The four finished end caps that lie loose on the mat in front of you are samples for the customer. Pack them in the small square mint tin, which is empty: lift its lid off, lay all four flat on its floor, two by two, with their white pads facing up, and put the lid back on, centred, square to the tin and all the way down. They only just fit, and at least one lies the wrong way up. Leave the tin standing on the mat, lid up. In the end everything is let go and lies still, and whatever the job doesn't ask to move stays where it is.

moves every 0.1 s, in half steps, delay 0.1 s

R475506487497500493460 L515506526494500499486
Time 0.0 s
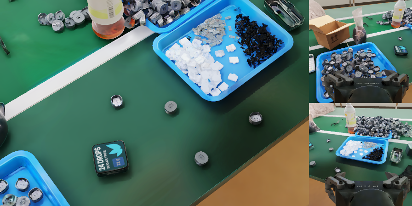C559 R593699397430558541554505584102e649667277 L435698288477559577596500528102e511647163

R450512474495500490460 L528514550488502497485
R433512464495498490460 L540506569488506497489e387502494
R458508477497498493470 L525500543492504498500e403474483
R458508477495498492483e514484499 L533508539489504498500
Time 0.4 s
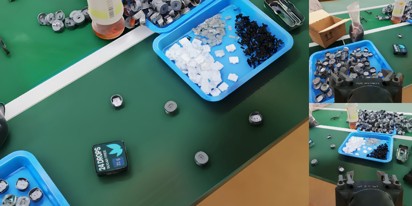C559 R585702393434564540555504584056e649666275 L439700297479565573596500528088e497648163

R451516472493500489492e518484504 L534516549485502498500
R432514461493496489500 L546516559485508498500
R457508474497496493500 L527508536491506499500
R458508472495496492500 L526508537491504499500e385480554
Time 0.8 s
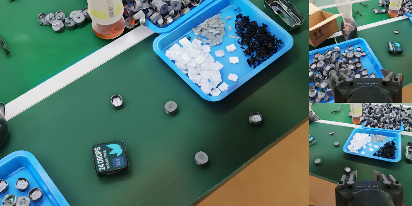C559 R576704388439570538555504583044e654660278 L446703306481572567596501526088e464639167

R451514472493500489500e622344591 L531512552488502497500e354486589
R440526449490494482500e605348623 L535512561485504498500
R461522457493492489500 L518508537491502499500
R461516464494494491500 L518508539491504499500e434506577
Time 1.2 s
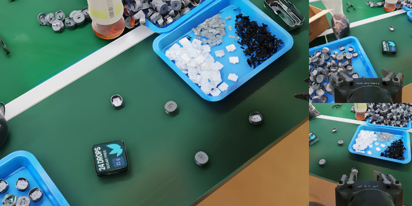C559 R566706384444575535556503583044e671639294 L452705316484578561597500525088e441639183

R451518470493500489500e520440613 L528518550485502498500e418512614
R436518459492494486500e512436646 L528518562484502500500
R460514469495494490500 L516512543490502501500e452510590
R460510473495496492500 L518510544491504499500e467512585
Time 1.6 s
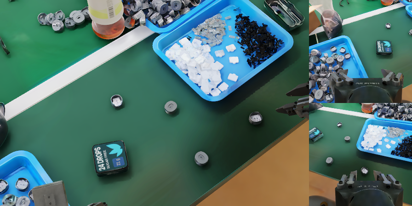C559 R557709378449580531556503583044e673628315 L458707325486583554597500524088e429644203

R449516471495498490500e475464630 L525520548485502498500
R436516466494496487500e451432679 L530520565488502497500
R464510478496494491500 L513512541493502500500
R467512482497496489500e468550541 L511518535491500499500e488502573
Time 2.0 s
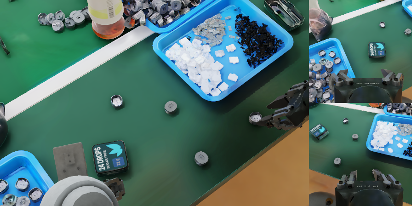C559 R548712373454585527556503583044e668624337 L464711334489588547598501522088e424648223

R452520475496500488500e453580551 L523526547485500498500e492508598
R428518468494498491500e427568584 L529530560485502498500
R447510479497496493500e445532572 L512518538491500499500
R451516480496496491500e436532571 L510524534489500498500e496488563
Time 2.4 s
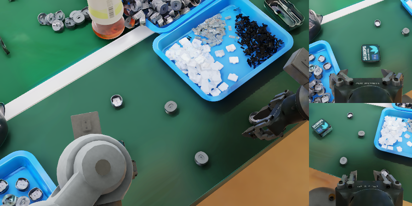C559 R540716368461589524556502583044e659633348 L470715343491592539598500521088e423651241

R448526478496498488500 L520534545488500497500e498484583
R444526477495498490500 L520534552487500499500
R458516484496498495500 L509526531489500498500
R469516490499498495500 L498510515
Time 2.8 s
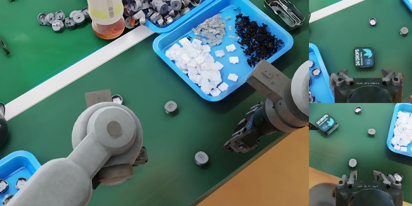C559 R531721363467592520555501583044e646642360 L474721351494595531598500519088e424649255

R475520487497500493500e453516530 L493504503e483460516
R473518486496498495500e455508531 Le479450520
R480514495 L490500501
R484512495499500497500 L497502498
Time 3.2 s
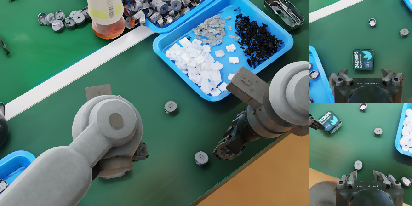C559 R526724361471594518555501584044e637645365 L474722352494595530598500519088e422644259

R488510493498500496500e471494524 Le487464513
R489506495e471484529 Le484450518
R490504501501500498500 L493500500
R491508495499500497500 L498502499
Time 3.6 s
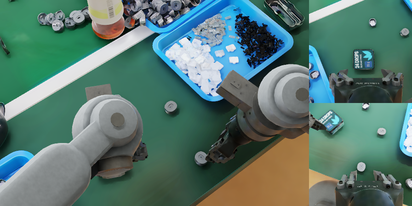C559 R524726360472594518555500583044e632644369 L474722352494595530598500520088e421639261

R491508495e475486522 Le487454518
R492506498499500497500e473476528 Le485442521
R496502502 L493498500
hold
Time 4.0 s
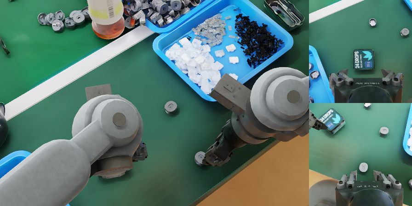C559 R522728359474595517555500583044e628642372 L474722353494595530598500520088e419635262

hold
hold
hold
hold
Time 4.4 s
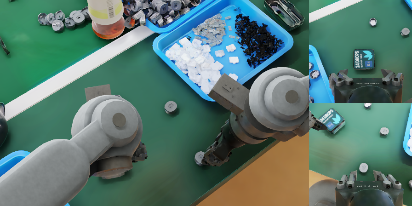C559 R522728359474595517555500583044e628642373 L474722352494595530598500520088e419634263

hold
hold
hold
hold
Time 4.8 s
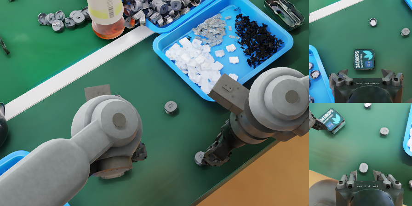C559 R522728359474595517555500583044e628642373 L474722352494595530598500520088e419633263

L497514517
L495528532
L492536540
L490538539e510488541
L493532524e505478534
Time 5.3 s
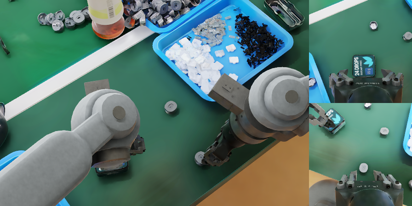C559 R522728359474595517555500583044e628642373 L473727359494595531598499520088e421634267

L490524508
L497518501
L503512499
L504506500500500500474e499482513
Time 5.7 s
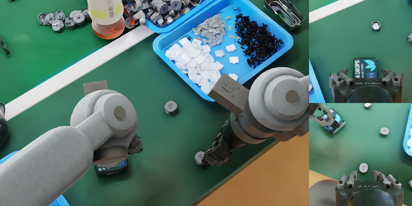C559 R522728359474595517555500583044e628642373 L472731361494595530598500520088e421632270

L503504499500500500474e499482513
L501498503501502503482
L502500501499502502494
L502500501500500500495
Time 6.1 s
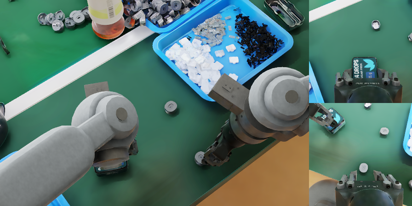C559 R522728359474595517555500583044e628642373 L472732360493595530598500520067e421630272

L502500501500500500495
L500496500500500500505
L500492500
L500484500
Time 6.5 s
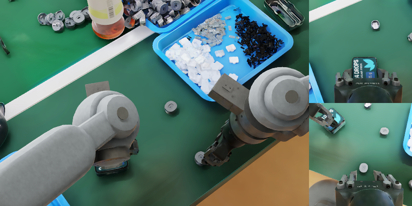C559 R522728359474595517555500583044e628642373 L472732361493595530598500520067e421629272

L500478500e495466509
L474478515e493458507
L449480530
L441484532
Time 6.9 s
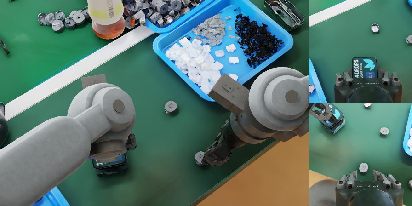C559 R522728359474595517555500583044e628642373 L470728362494595530598500519067e420624273

L435488533
L435490538e496464510
L435492533e499458513
L435500533
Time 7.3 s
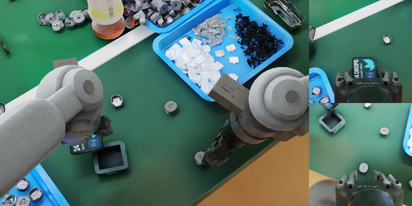C559 R522728359474595517555500583044e628642373 L458725369494595530598500520067e420620273

L441510532
L442512530
L465508519e507468523
L473510514e508460526
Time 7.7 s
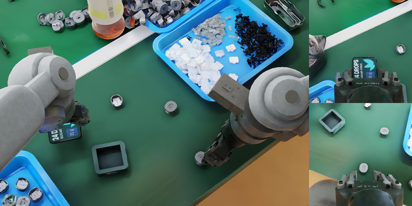C559 R522728359474595517555500583044e628642373 L448727375494595530598500520067e420617276

L469506516
L466506514
L477506511
L483506508e511468523
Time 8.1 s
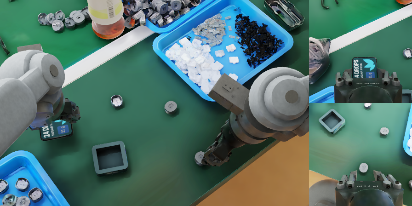C559 R522728359474595517555500583044e628642373 L443728378494595530598500520067e421612279

L487508506e514460527
L481502507
L484502507
L487502506e510478518
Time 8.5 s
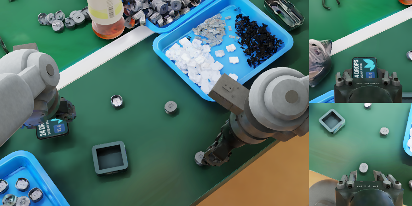C559 R522728359474595517555500583044e628642373 L440730379494595530598500520067e423608283

L489504507e513470522
L487500506
L491498504
L496498502
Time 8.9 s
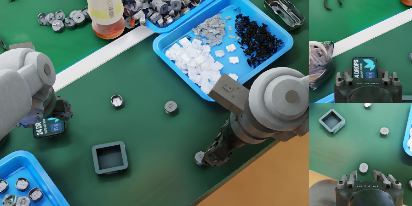C559 R522728359474595517555500583044e627642373 L439730380494595530598500520067e425605285

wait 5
R488516504
R474532508
R484534504 L500520500
R498528499e483486516 L500538500e514502523
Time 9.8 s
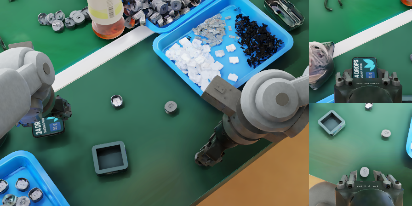C559 R519731360474595517555500583044e625644373 L438730380493595530598500520067e425605286

R504518498e486474519 L501538494e516496524
R502510504 L496518495
R500504500500500500476 L493502503502500501514
R500502500500500500476 L499500502500500500512
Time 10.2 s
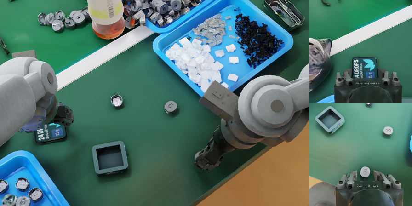C559 R519734360474595517555500583040e623642375 L438736380494595530598500520068e427605289

R500500500500500500483 L498502499500500500509
R500500500500500500494
R500500500500500500494
R500500500500500500494
